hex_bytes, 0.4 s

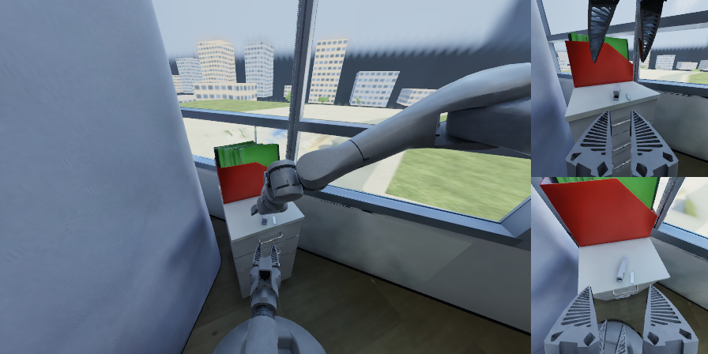R 10 474 466, -10 84 54, 98 0 18, 119. L 8 589 376, 4 27 96, 100 0 -4, 43. Base. Camera 637, 0 54 84, 100 -1 0

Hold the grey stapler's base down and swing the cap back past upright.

800800800800800800030800800800800800800A338AF8C07C0
